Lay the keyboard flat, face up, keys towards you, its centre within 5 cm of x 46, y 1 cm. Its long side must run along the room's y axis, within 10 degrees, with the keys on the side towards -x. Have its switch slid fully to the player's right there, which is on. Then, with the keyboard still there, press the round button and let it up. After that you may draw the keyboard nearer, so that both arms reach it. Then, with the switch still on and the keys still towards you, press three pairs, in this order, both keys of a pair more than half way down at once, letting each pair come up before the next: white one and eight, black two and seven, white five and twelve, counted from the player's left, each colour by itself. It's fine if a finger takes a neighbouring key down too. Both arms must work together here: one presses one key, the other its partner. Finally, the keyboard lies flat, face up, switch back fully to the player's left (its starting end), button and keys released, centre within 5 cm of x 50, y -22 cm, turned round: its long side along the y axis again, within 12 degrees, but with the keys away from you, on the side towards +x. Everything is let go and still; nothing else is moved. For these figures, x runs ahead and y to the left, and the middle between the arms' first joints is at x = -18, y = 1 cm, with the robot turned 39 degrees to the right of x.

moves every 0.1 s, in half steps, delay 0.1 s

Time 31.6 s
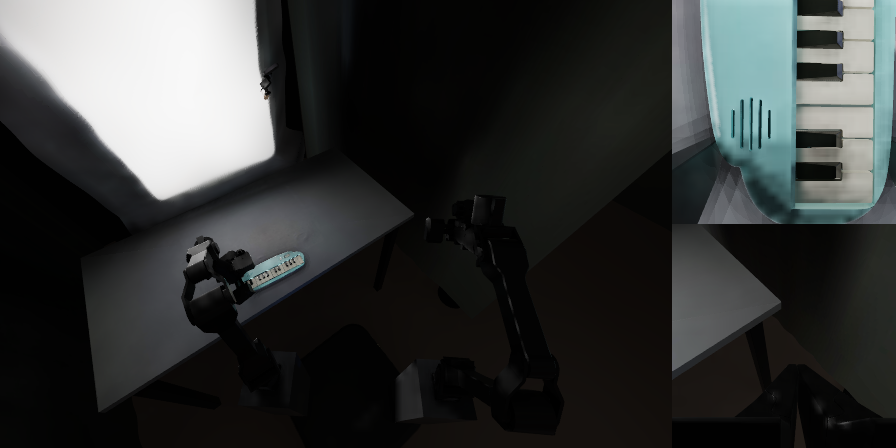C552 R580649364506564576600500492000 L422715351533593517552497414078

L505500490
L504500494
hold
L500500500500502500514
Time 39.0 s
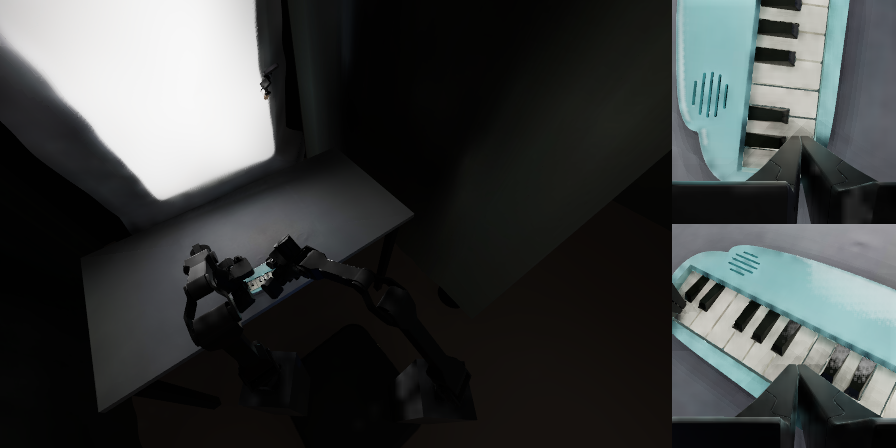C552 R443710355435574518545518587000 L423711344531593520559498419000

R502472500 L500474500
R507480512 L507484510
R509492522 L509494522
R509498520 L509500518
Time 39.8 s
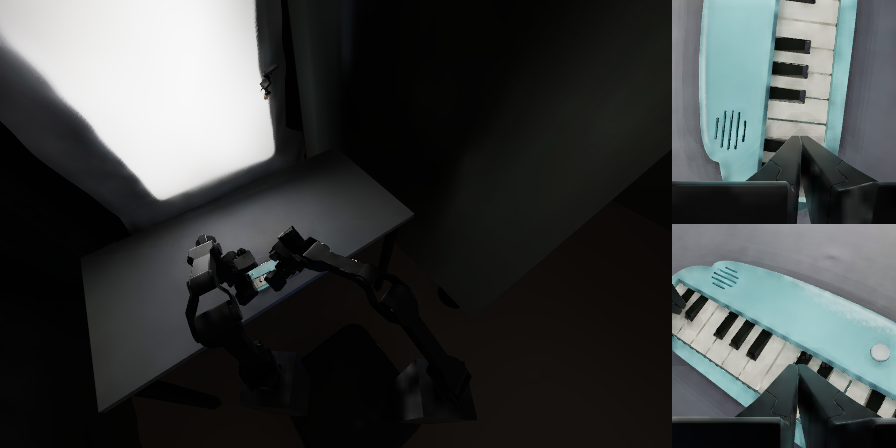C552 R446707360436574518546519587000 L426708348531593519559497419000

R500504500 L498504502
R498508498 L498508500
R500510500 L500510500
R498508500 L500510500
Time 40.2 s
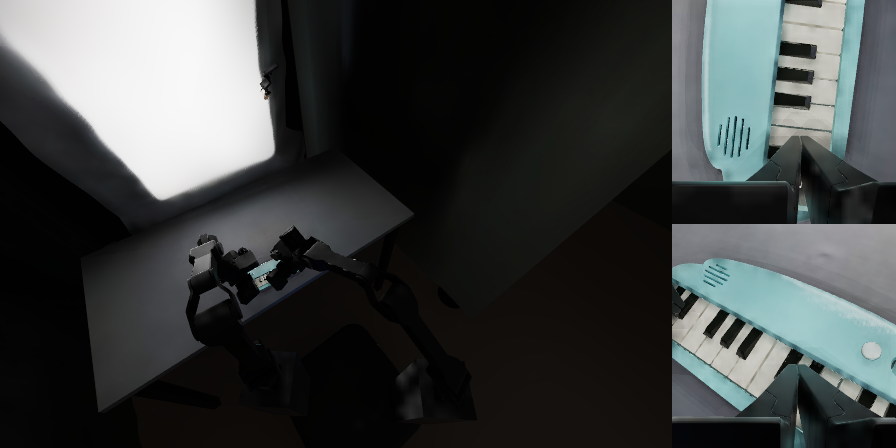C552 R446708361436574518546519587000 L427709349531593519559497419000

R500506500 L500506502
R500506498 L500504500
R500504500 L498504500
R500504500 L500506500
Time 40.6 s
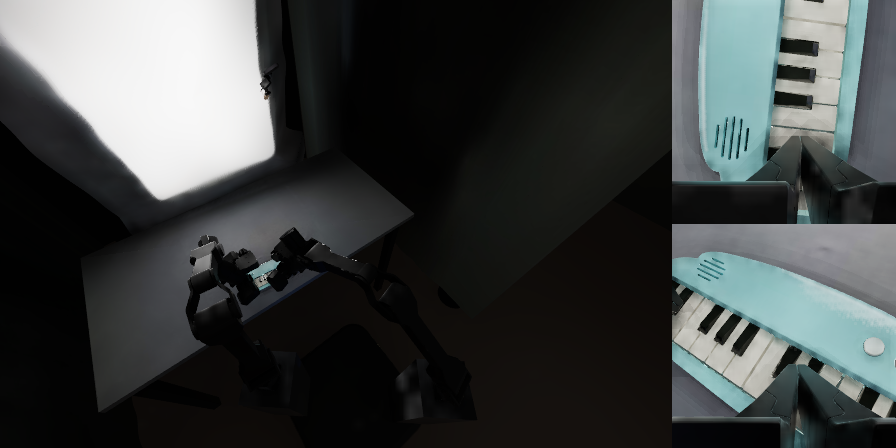C552 R446710361435574518546519587000 L426710349531593519559497419000

R500504500 L500506500
R500504500 L500504500
R500506500 L500506500
R500504500 L502506498
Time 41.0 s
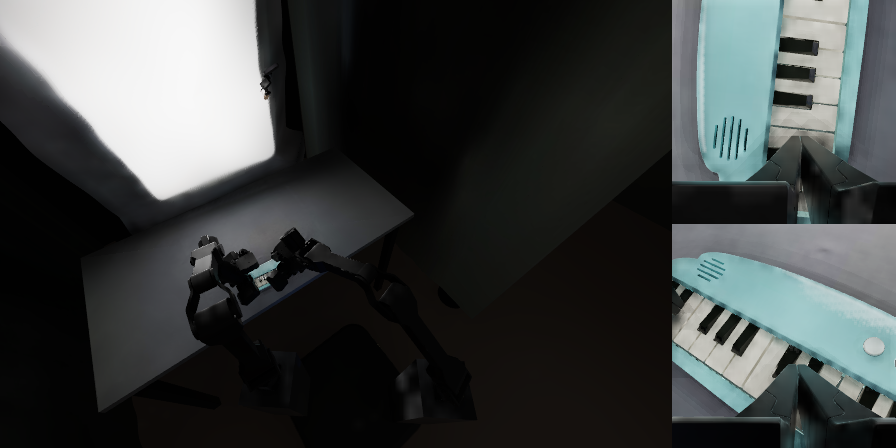C552 R446710361435574518546519587000 L426711349530593520559498419000

R502506500 L500504498
R502492500 L502494498
R500482498 L502486498
R502480500 L500484498
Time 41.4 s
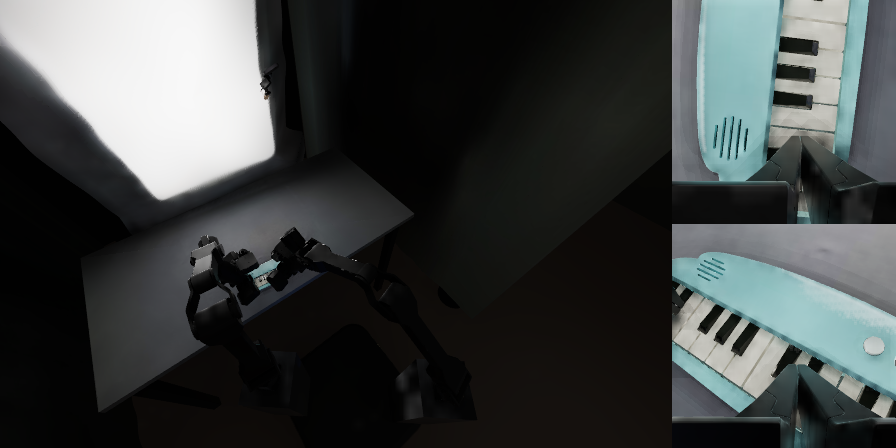C552 R446709361435574518546519587000 L426710349530593520559498419000

R500480500 L500482500
R512488503 L512492503
R522494507 L522496507
R520498505 L520500505
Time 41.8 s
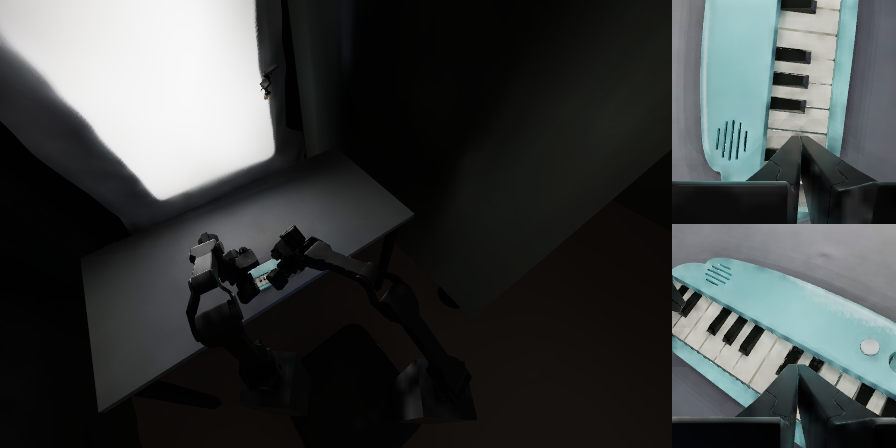C552 R448707361436574518546519587000 L428708349531593519559497419000

R518496507 L520500505
R525498509 L524502505
R518498505 L520500505502502500500
R520498507 L520500505
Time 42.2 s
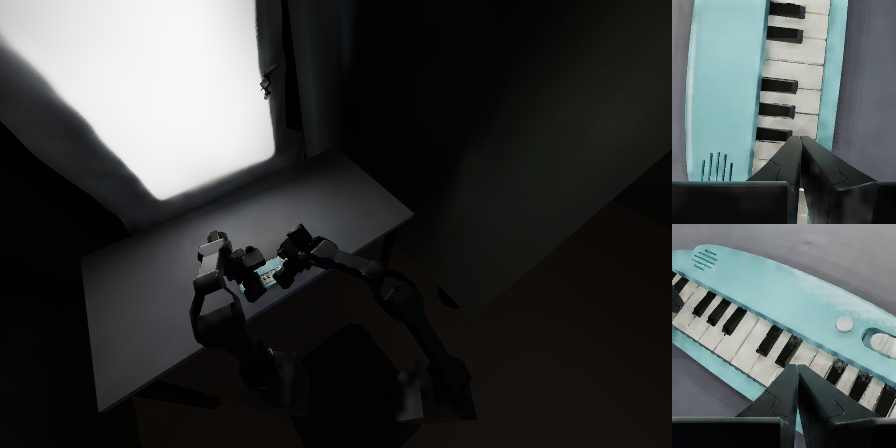C552 R452707362436575518546519587000 L432708350531593519559497419000

R522498505 L522500507
R518498505 L520502505
R508504506 L508508502
R500508502 L500514500
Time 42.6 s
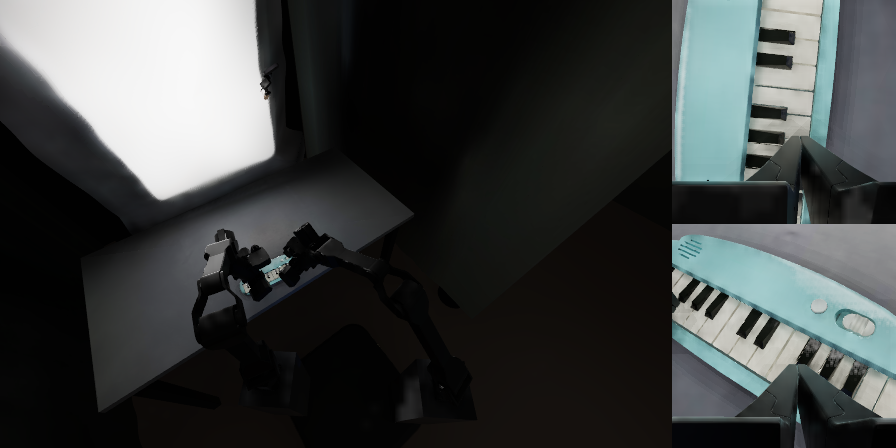C552 R456708363436574518546519587000 L436708351531593519559498419000

R498512498 L500514502
R500510500 L500512500
R500506500 L500508500
R500504500 L498506500
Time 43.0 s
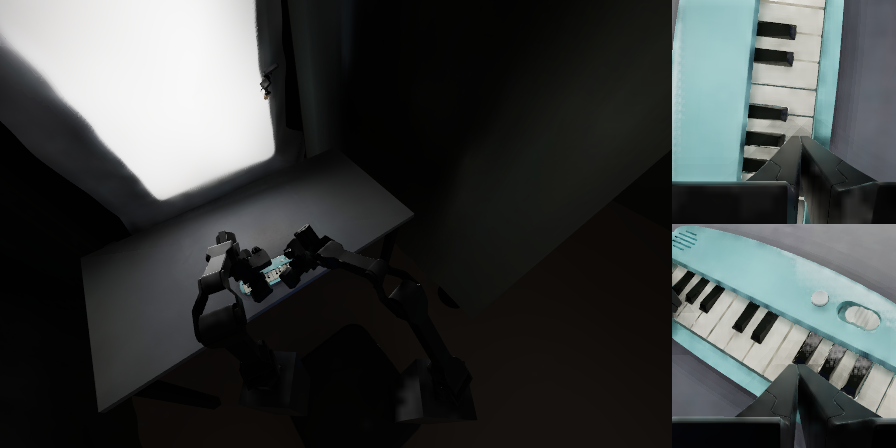C552 R456710363436574518546519587000 L436711351531593520559498419000

R498504500 L500506500
R500506500 L500506500
R500506502 L500504500
L500504500
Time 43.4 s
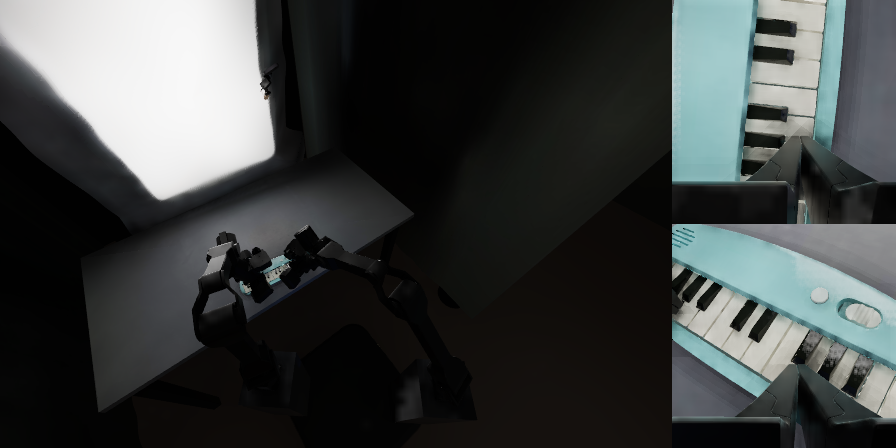C552 R456711363435574518546519587000 L436711351530593520559498419000

R500504500 L500506500
R500506500 L500506498
R502508500 L500504498
R502504498 L502504498
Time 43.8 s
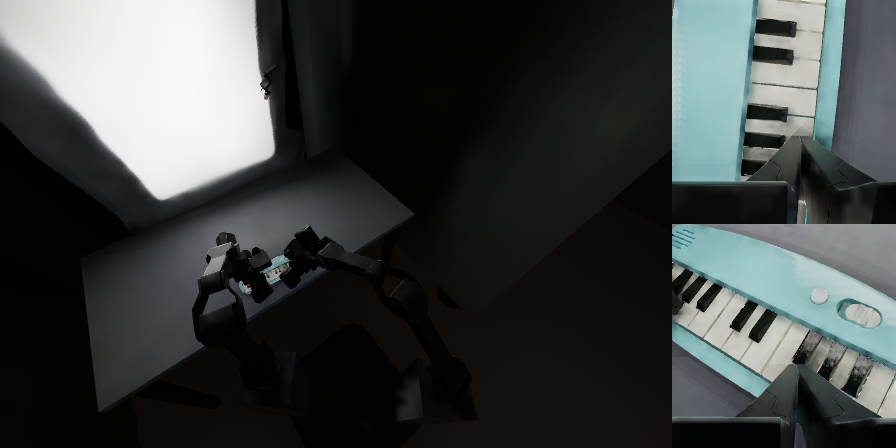C552 R456711364435573519546519587000 L436711351530593521559499419000

R500492498 L502496498
R502482500 L502488498
R502476500 L500480498
R500472500 L498474500
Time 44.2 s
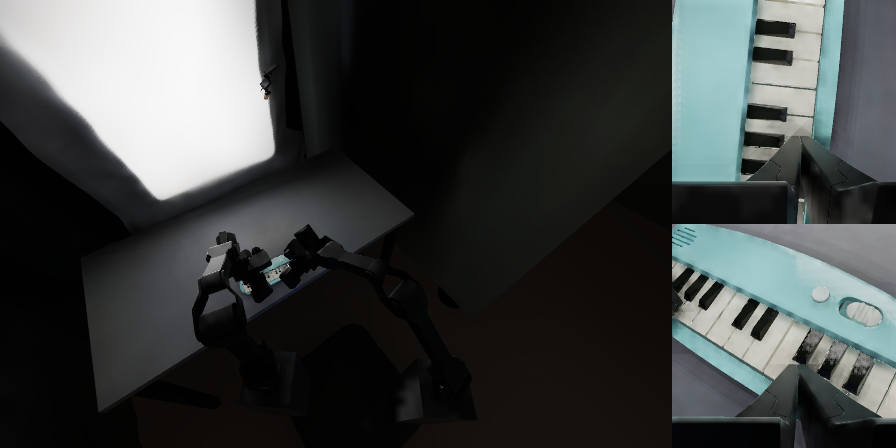C552 R456710363436574518546519587000 L436710351531593520559498419000

R500472502508502498500 L500474500
R500472502516502495500 L502474500
R500480502512502497500 L500484500
R500492500 L498494500
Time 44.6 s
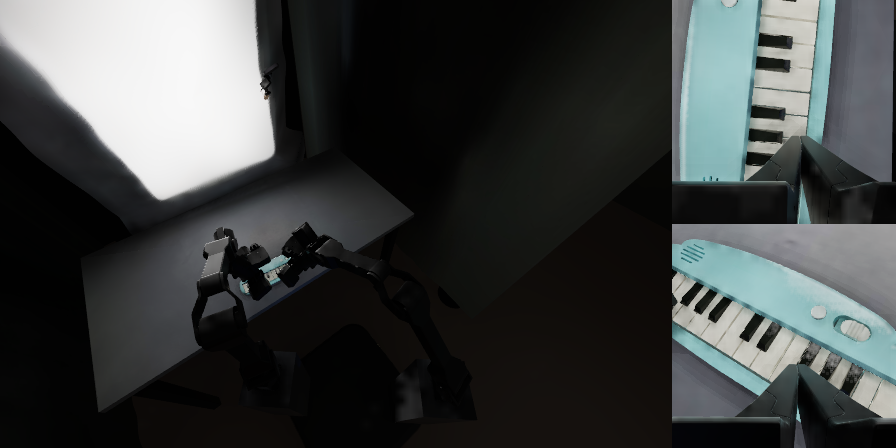C552 R456705363437574523546512588000 L436705351531593519559498419000

R500496502
hold
R500496502
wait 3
R497500510 L494492498500500500540
R493500520 L488484495500500500540
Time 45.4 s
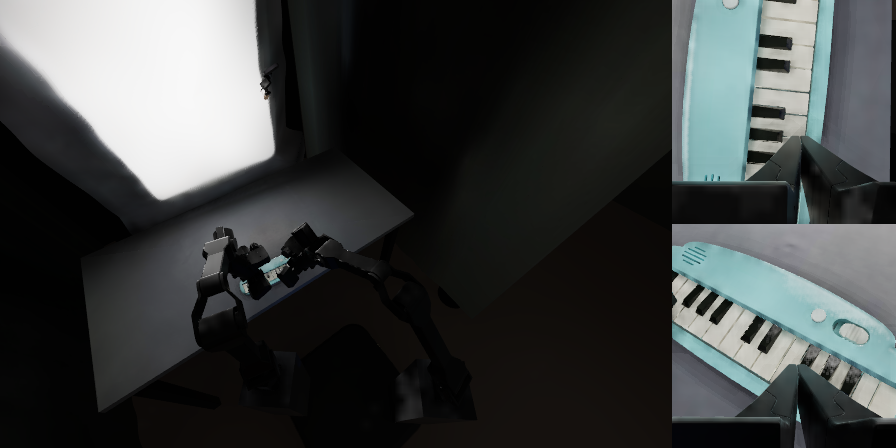C552 R456704364437574523547512588000 L436705351531593520558498419004

R493504526 L482480495500500500540
R491504527 L482480495500500500540
R491504527 L484480497500500500539
R491502525 L484480495500500500529
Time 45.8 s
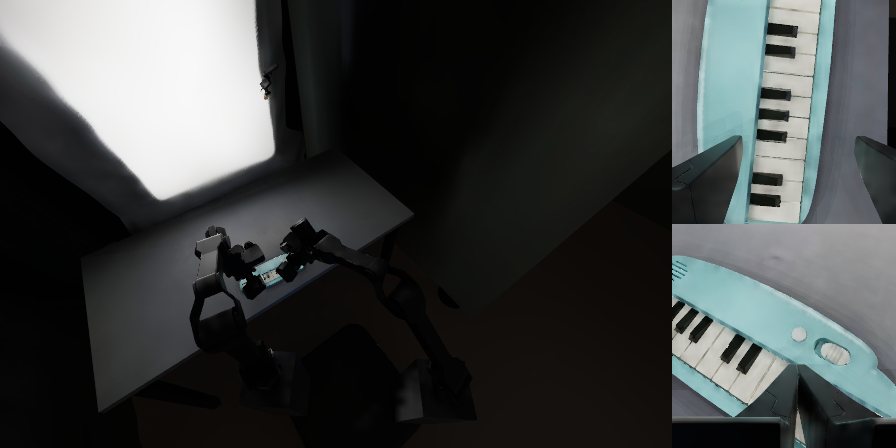C552 R454705368437574523547512587000 L432701350530593519559498419068

R491504525 L482480497500500500507
R491504525 L484480495
R491508523 L484480495
R493512520 L484480495
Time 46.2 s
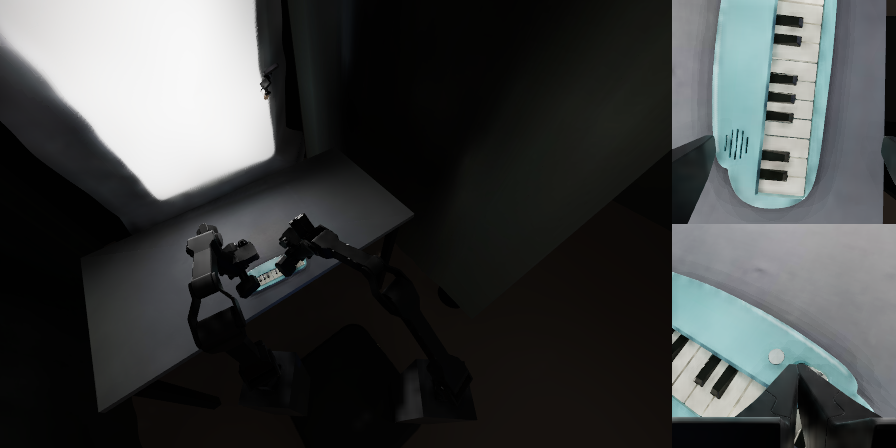C552 R453706374437574523547512587000 L429698349531593519559497419086

R495514510 L482480495
R498514502 L482480495
R500512500 L490488497489464491500
R500510500 L498496500481428483500
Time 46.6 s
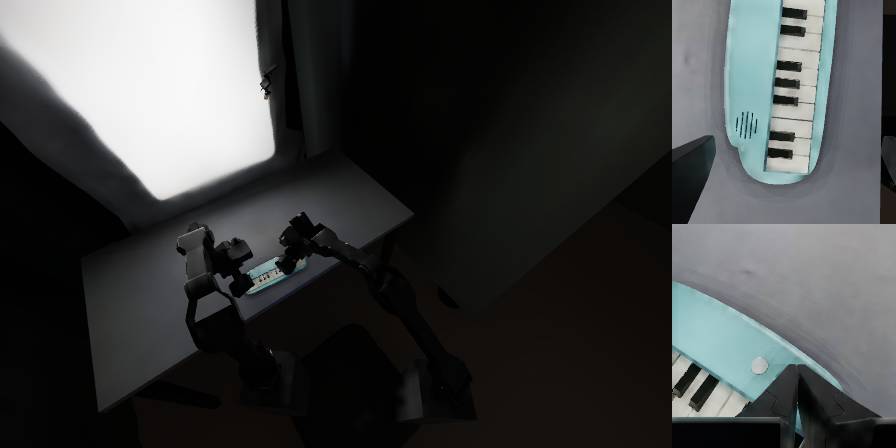C552 R452708376437574523547512587000 L426694348531593519561496421086

R500508500 L502500500475408477500
R500508500 L500500502473410477500
R498506498 L500500502473410477500
R494504496 L500498500473410479500
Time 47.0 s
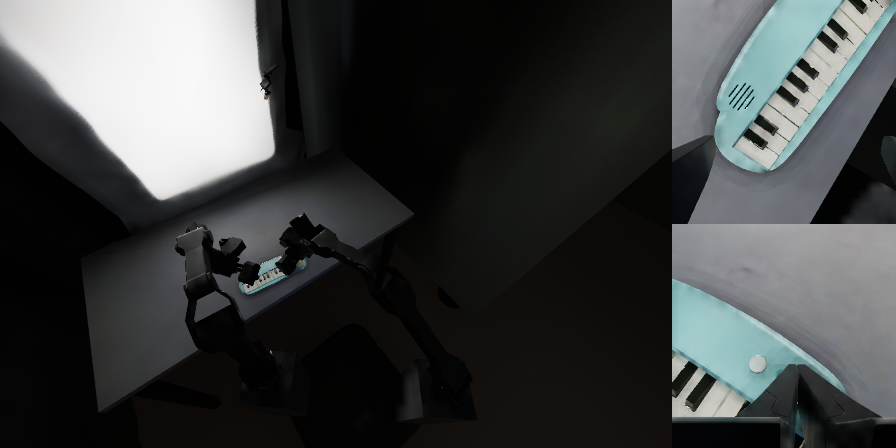C552 R452709376437574524547512587000 L426694348531593520592476471086

R494504494 L500500500473408479500
R492504492 L500500500475408479500
R494506494 L500500500475408477500
R494504496 L500500500475410477500
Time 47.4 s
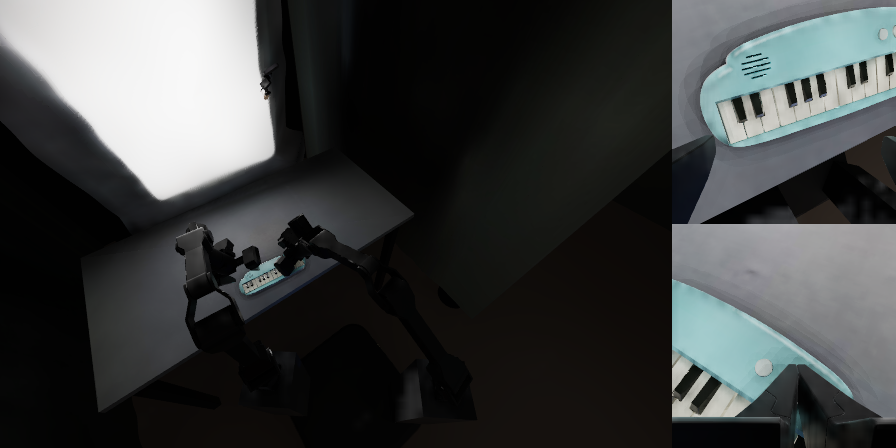C552 R450709375437574524547512588000 L426694348529593521583464543086

R496498496 L500498502475412477500
R496490496 L500498502475410477500
R498486496 L500498500475416479500
R500482498 L500500500477426483500
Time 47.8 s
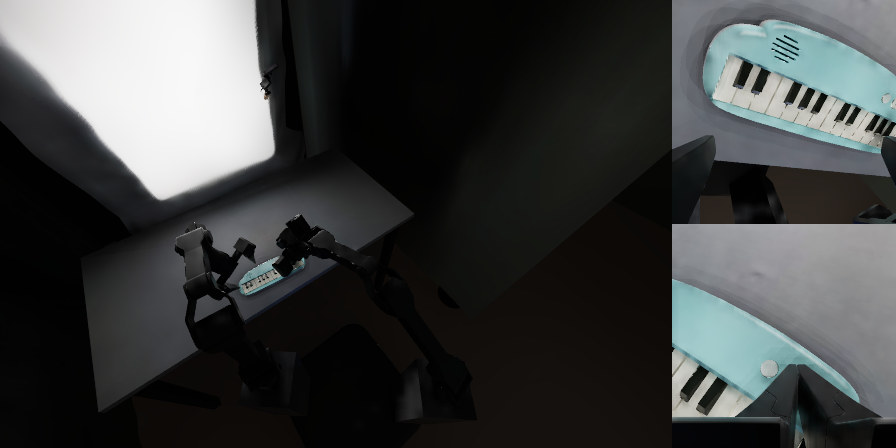C552 R450708374437574523547512588000 L426694348529593521543468585086

R502484498 L500500502483444487500
R504486498 L498500500485448487500
R504486496 L500500500485450489500
R502488494 L500500500485452489500
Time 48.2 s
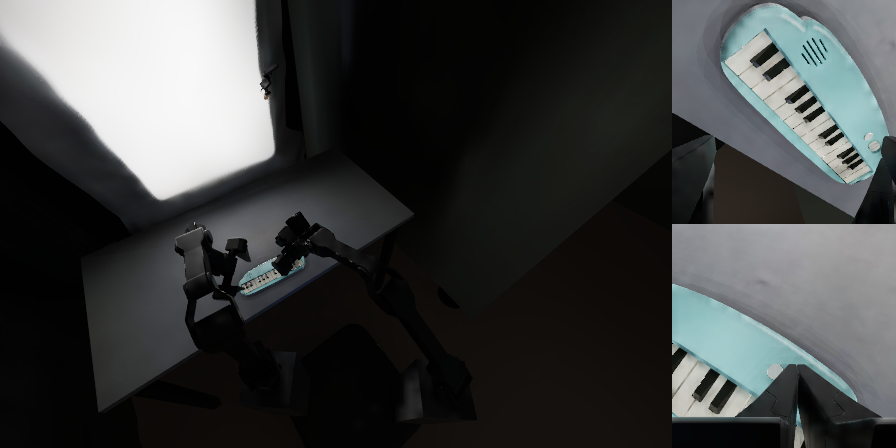C552 R450705374437574523547512588000 L426694348529594520503478598086

R504492496 L502500502487458491500
R504492496500500500540 L498500500490462493500
R504494494500500500540 L498498500492466492500
R504496496500500500540 L500500500491468490500
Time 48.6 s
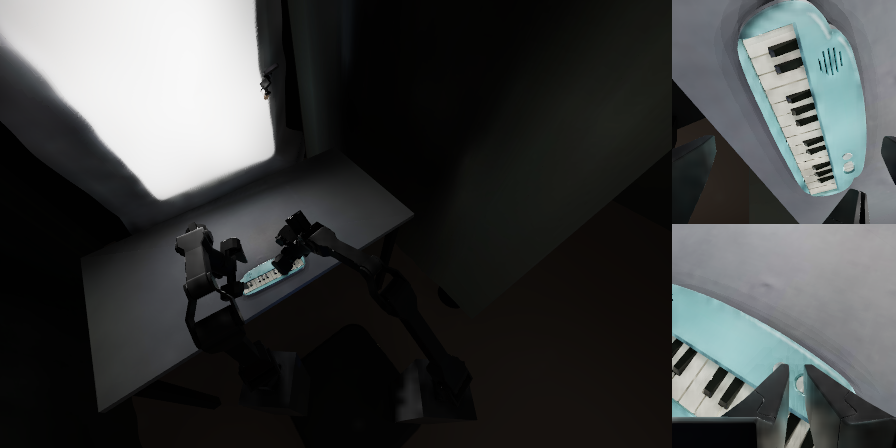C552 R451702373437574523547512588018 L426694348528594520473488596086

R504494496500500500540 L502500500492468492500
R502492496500500500539 L500500500492468492500
R502494496500500500528 L500500500492474492500
R502494494500500500506 L500498500492474494500
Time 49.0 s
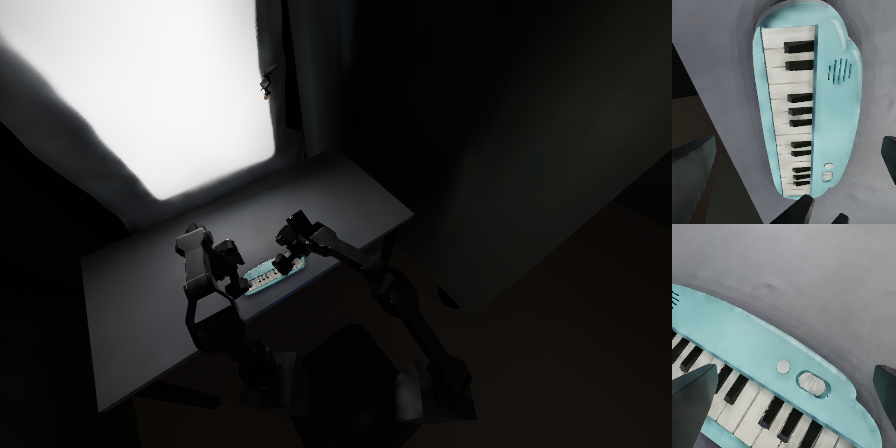C552 R451701372437574523547512588084 L426694348528594520453495588086

R504494496 L500498500492472492500
R502494496 L500498502492468492500
R504492496 L500500500492468492500
R504492496 L502500500492470492500
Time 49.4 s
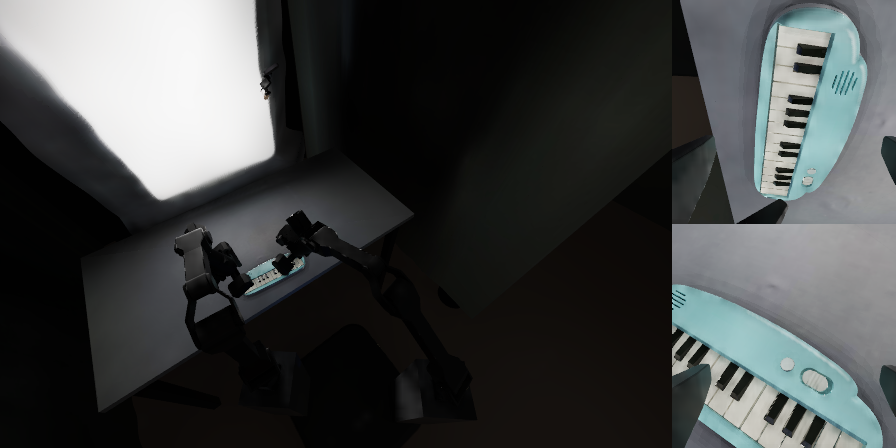C552 R452699371437574523547512588086 L426693348528594520436503577086

R502494496 L500500500492472494500
L500500502496484496500
hold
hold
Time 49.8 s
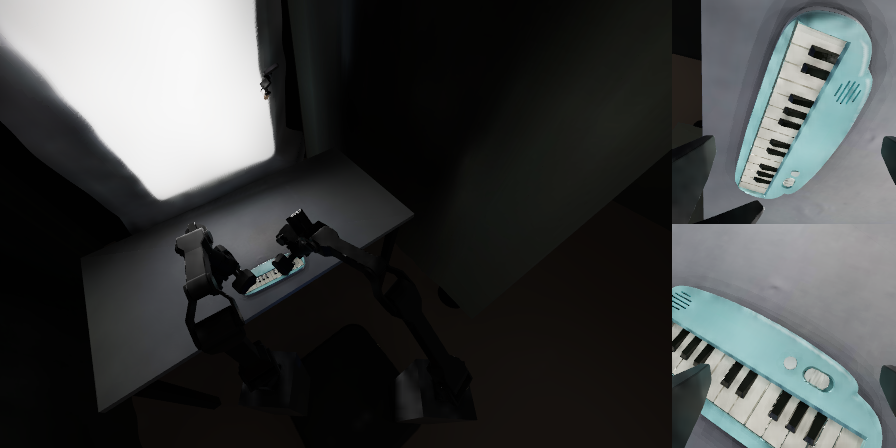C552 R452698371437574523547512588086 L426694348528594519425509566086

hold
hold
R515496515500504500500
R555488557502514500500
R610476608502528502500
